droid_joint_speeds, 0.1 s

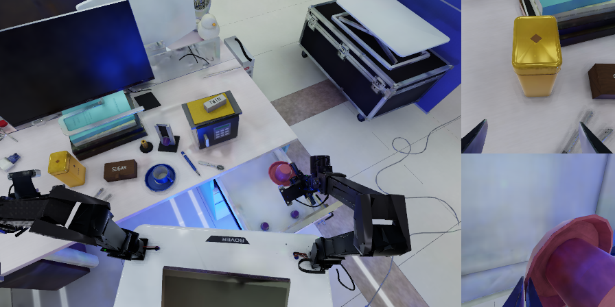R joints 2 84 31 -14 -17 -118, 271 -241 5, 32 29 -90, 74 51 43, 3. L joints 86 80 53 -42 45 62, 141 575 137, 72 19 -66, 25 -97 0, 79. Camera -105 -2 873, 50 1 -87, 6 -100 2

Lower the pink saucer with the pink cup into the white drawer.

[0.01, 1.55, -0.01, 1.64, -0.06, -0.07, 1.00, 0.00, 0.00, 0.00, 0.00, 0.00, 0.00, 0.09]
